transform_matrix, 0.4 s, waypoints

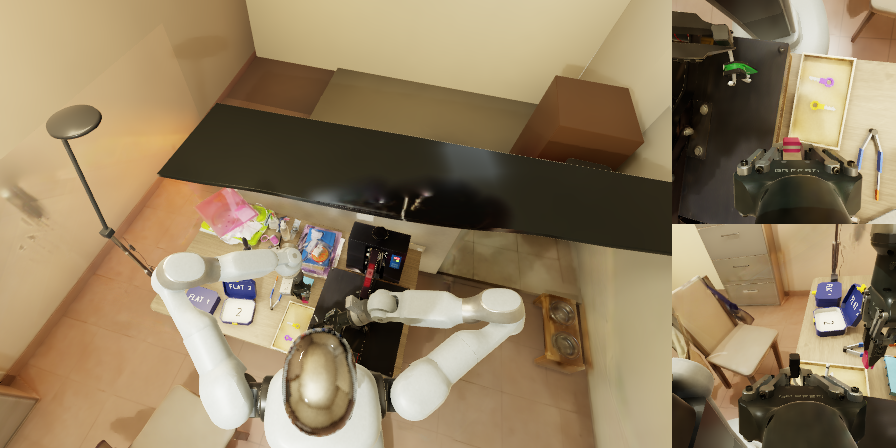R 258 39 251, -3 78 -62, 98 -9 -16, 14. L 390 82 191, -9 -15 -98, 16 97 -16, 24. Camera -101 -20 1455, 56 -2 -83, -2 -100 1
right matrix: 0.182 0.983 -0.034 0.258 0.616 -0.087 0.783 0.039 0.766 -0.164 -0.621 0.251; gripper: 0.014
left matrix: -0.982 0.163 -0.093 0.390 0.175 0.974 -0.146 0.082 0.067 -0.160 -0.985 0.191; gripper: 0.024

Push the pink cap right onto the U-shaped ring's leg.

right matrix: 0.182 0.983 -0.034 0.258 0.616 -0.087 0.783 0.039 0.766 -0.163 -0.621 0.251; gripper: 0.000
left matrix: -0.983 0.075 -0.166 0.334 0.116 0.960 -0.256 0.064 0.140 -0.271 -0.952 0.278; gripper: 0.012
